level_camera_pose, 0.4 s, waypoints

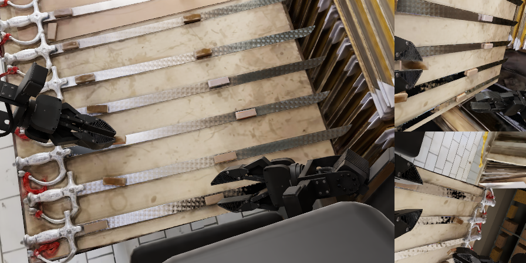R 46 737 68, -84 54 -10, -31 -33 89, 40. L -187 741 176, 83 54 -16, 3 -33 -94, 15. Camera 802, 0 97 25, 100 0 0
R511684267416554490469467589040 L453685294583554484503467406015

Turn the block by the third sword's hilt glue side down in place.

R510677277407536492468432566040 L465677292593534485513433427000
